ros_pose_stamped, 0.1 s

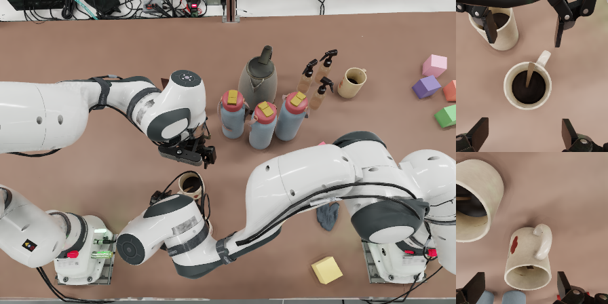R 107 169 136, 49 -15 -86, 33 94 3, 86. L 215 141 155, -25 8 -96, 29 96 1, 85. Camera -89 8 1036, 36 2 -93, -1 -100 -2
right_pose: {position: {x: 0.1067, y: 0.1686, z: 0.1361}, orientation: {x: 0.165, y: 0.951, z: -0.032, w: 0.261}}
right_gripper: {position: 0.0859}
left_pose: {position: {x: 0.2154, y: 0.1408, z: 0.1548}, orientation: {x: -0.142, y: -0.981, z: -0.022, w: 0.131}}
left_gripper: {position: 0.0853}

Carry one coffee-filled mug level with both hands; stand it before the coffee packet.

right_pose: {position: {x: 0.1013, y: 0.1726, z: 0.1387}, orientation: {x: 0.138, y: 0.951, z: -0.041, w: 0.272}}
right_gripper: {position: 0.0858}
left_pose: {position: {x: 0.2165, y: 0.1380, z: 0.1528}, orientation: {x: -0.141, y: -0.981, z: -0.020, w: 0.135}}
left_gripper: {position: 0.0859}
